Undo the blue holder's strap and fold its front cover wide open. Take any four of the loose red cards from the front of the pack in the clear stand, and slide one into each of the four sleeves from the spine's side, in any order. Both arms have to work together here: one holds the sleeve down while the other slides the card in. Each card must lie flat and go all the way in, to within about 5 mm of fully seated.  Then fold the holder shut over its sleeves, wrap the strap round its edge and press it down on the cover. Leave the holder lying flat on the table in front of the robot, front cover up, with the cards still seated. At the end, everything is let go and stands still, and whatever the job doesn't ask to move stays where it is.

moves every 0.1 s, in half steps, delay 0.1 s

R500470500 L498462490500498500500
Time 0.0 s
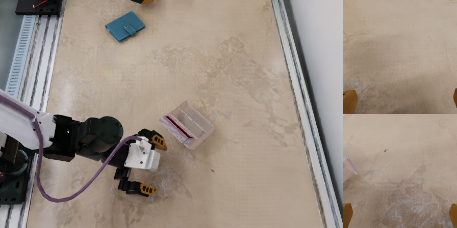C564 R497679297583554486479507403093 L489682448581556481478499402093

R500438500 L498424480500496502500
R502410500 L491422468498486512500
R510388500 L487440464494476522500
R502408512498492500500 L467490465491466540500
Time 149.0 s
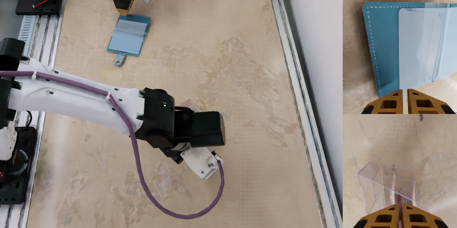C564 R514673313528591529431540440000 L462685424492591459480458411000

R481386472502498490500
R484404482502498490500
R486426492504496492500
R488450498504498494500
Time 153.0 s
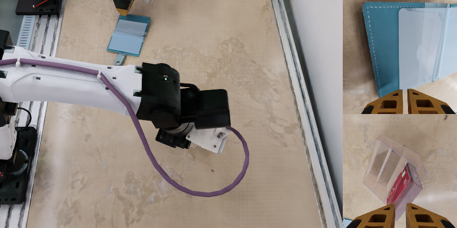C564 R510661317519594527466532412008 L462685424492591459480458411000

R478486518482446504500
R478486518482446504500
R478486518482444504506
R476486518482444504506
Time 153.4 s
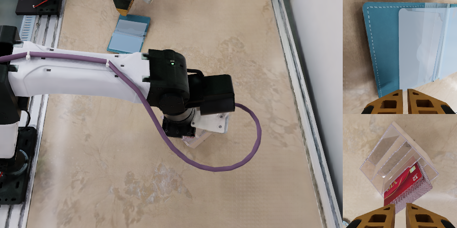C564 R509661321512596524490525404009 L462685424492591459480458411000

R476484518482446504505
R476486516482446504500
R476486516482446506500
R478486514480446506500
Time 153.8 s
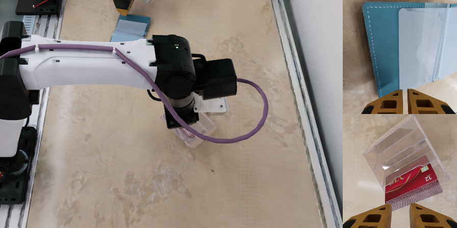C564 R508661325507598518516517403015 L462685424492591459480458411000

R478486514480446506500
R476486514480446506500
R474486514482446506506
R476486512482446506506
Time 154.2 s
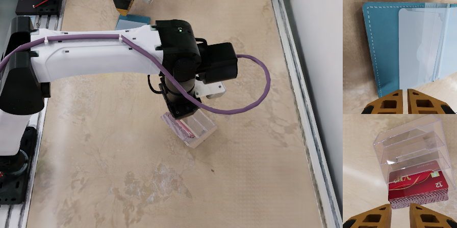C564 R507662330503599511540509409017 L462685424492591459480458411000

R476486512480446506506
R476486512480446506500
R480492506484456506500
R484498500488468506500
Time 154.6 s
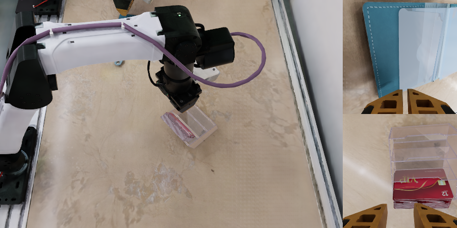C564 R505662334502600504562502422023 L462685424492591459480458411000

R488500494490478504500
R492502494492484504500
R490500496494488504500
R490500496496492504500
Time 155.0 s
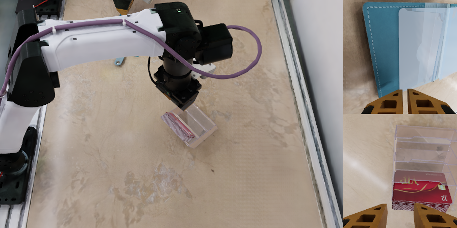C564 R505663334501600500570499429023 L462685424492591459480458411000

R490498496496494504500
R488494496498496504500
R486488496500498504500
R486490496
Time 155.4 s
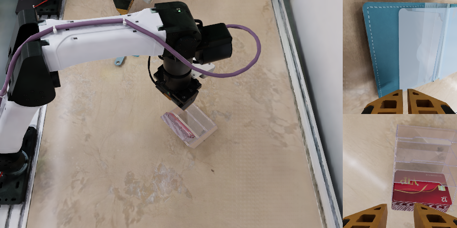C564 R505663334501600499571499430023 L462685424492591459480458411000

R486490496
R486490496
R486490496
R486490496
R486490496
R486490496
R488490498
R490490498
R490490498
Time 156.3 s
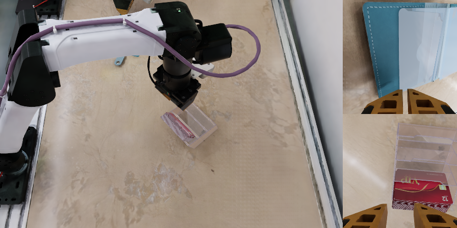C564 R504663334501600499572499430023 L462685424492591459480458411000

R492490498
R492490498
R492490498
R492490498
R492490498
R494490498
R496490500
R498490500
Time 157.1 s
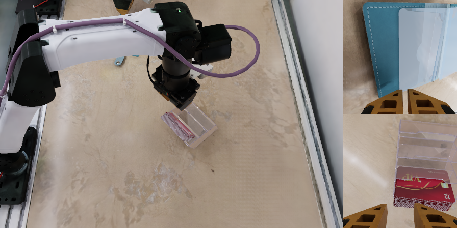C564 R503663334499600499572500431023 L462685424492591459480458411000

R500490500
R500490500
R500490500
R502490500
R502490500
R502490500
R502490500
R502490500
R502490500
R502490500
R502490500
R502490500
R502490500
R502492502
R502492502
R502492500
R502492500
R502492500
R502492500
R502492500
R502492500
R502496502
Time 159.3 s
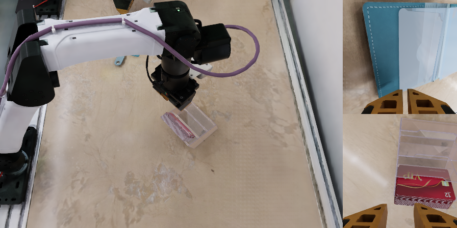C564 R503662334499600499572500431023 L462685424492591459480458411000

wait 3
R504518498502504498500
R506534496502508496500
R504548496502508496500
R506554500502508496500
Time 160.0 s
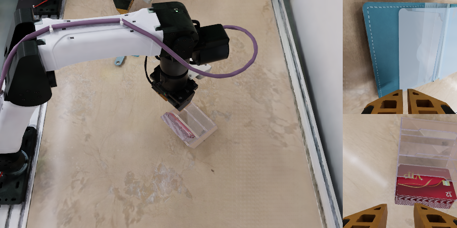C564 R502664333499600499572500431023 L462685424492591459480458411000

R512550500502508496500
R514536502502508494500
R512528500502506494500
R506528496502506496500
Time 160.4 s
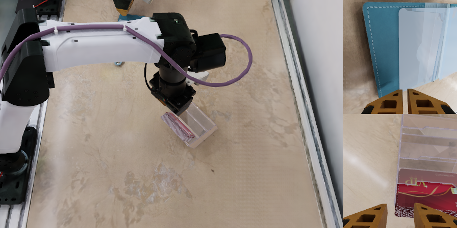C564 R502669333499600499572500430023 L462685424492591459480458411000

R504526496
R502524494
R504526494502504496500
R502526492
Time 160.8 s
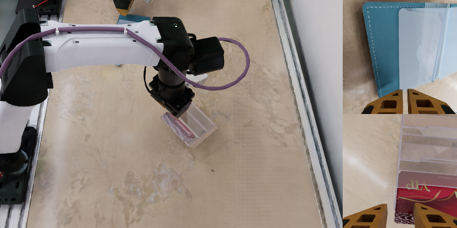C564 R501671333499600499572500430023 L462685424492591459480458411000

R504520494
R506516496
R504514498500504498500
R500516498500504502500
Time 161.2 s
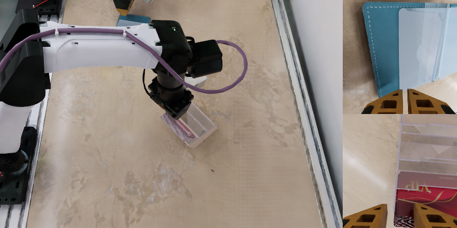C564 R501672333500600499571499430023 L462685424492591459480458411000

R500516498
R500516498
R500516498
R500516498
R500516498
R500514498
R500514498
R500514498
R500514498
R500514498
R500514498
R500512498
R498510500
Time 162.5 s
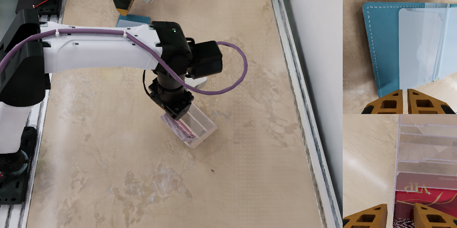C564 R501673333500600499570499429023 L462685424492591459480458411000

R498508500
R498508500
R498508500
R498508500
R498508500
R498508500
R498508500
R498508500
R498508500
R498508500
R498508500
R498506500
R498504500
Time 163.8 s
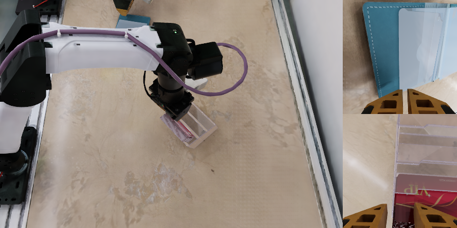C564 R501674332500600499570499429023 L462685424492591459480458411000

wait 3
R500500496500504502500
R500502492500506502500
R504502488
R508500486
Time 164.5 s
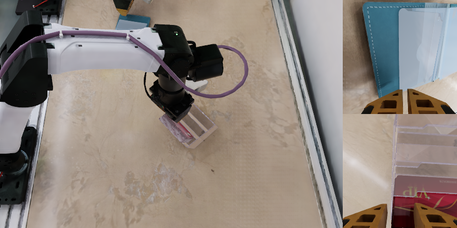C564 R501675332499600499569500428023 L462685424492591459480458411000

R510498488500498502500
R512494488
R512490492
R510484496500494498500
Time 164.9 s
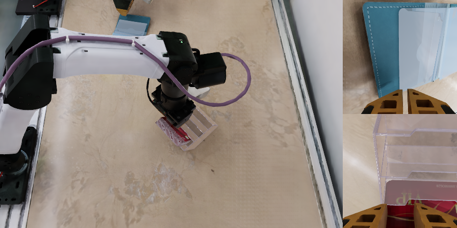C564 R502677329497600498567501426024 L462685424492591459480458411000

R508482500500492498500
R508480504502492496500
R510480506502494494500
R508480506502494494500
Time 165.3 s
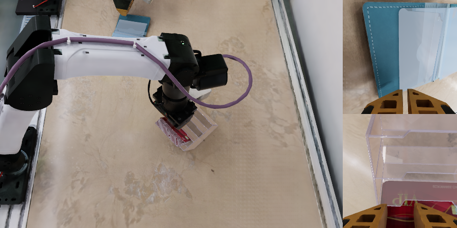C564 R503677329497600498567501426024 L462685424492591459480458411000

R508480504502494494500
R508480504502494494500
R508480506502494494500
R508480506502494494500
R508480504502494494500
R508480504502494494500
R508480506502494494500
R508480506502494494500
R508480506502494494500
R508480504502494494500
R508480504502494494500
R508480506502494496500
R508480504500496496500
R508480504500496494500
R508482504500496496500
R506482504500496496500
R506482504500496496500
R506482504500496496500
R506482504500496496500
R506482504500496496500
R504484504
R502488502
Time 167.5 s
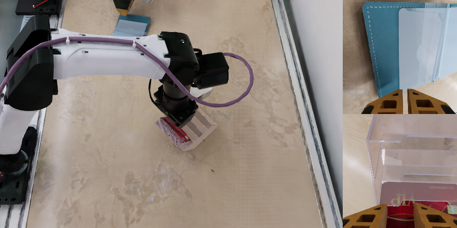C564 R504676329499600499567500426024 L462685424492591459480458411000

R498492500
R496492498
R496494498
R496494498
R500498500
R502504500
R502506500
R504506500500498498500
R508506502
R510506504
R512506506500498496500
R512506506
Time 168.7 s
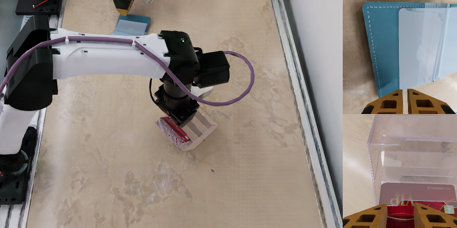C564 R504675329500600499568499427024 L462685424492591459480458411000

R510508504
R510508504
R510508504
R510508504
R510508504
R510508504
R506508502
